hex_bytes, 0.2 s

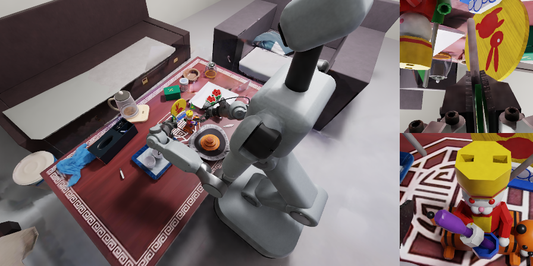R -25 874 736, -77 55 32, 41 4 91, 97. L -156 858 692, 18 48 86, -98 13 14, 6. Camera 1035, 0 83 56, 100 0 0

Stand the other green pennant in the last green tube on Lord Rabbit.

8077F27FE7EE7EB7E906C7EC78487A7FA7AE784FFF
